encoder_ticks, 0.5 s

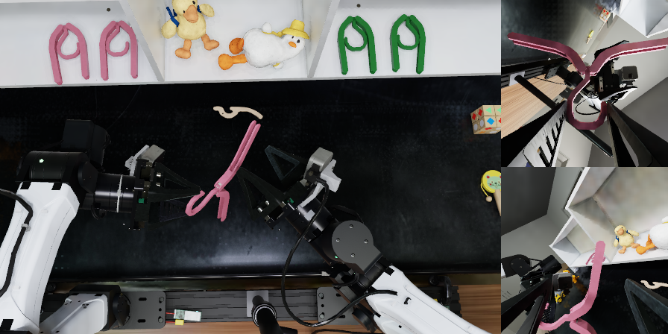R joints 44 52 8 51 1 39, 234 -34 242, 74 67 10, 57 -53 -63, 86. L joints -2 75 51 -72 75 -26, 181 78 221, -7 -96 -26, 52 -26 81, 46. Camera 67 -9 891, 24 -2 -97, -2 -100 1
2547,2644,2136,2625,2057,2488,86,2024,2898,2627,1232,2898,1749,46

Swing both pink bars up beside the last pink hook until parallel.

2218,2784,2127,2744,1500,2466,86,2075,3042,2700,1081,2813,2320,0
